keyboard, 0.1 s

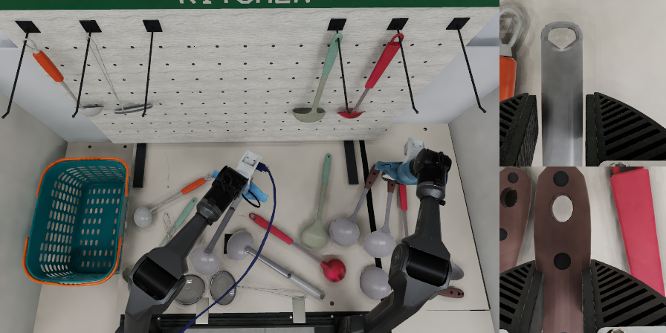R 452 957 286, 6 99 14, 95 -1 -32, 18. L -9 955 255, 11 97 21, 89 0 -46, 24. Camera 1021, 1 95 32, 100 -1 0

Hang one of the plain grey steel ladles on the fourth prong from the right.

R> x18 L> x24
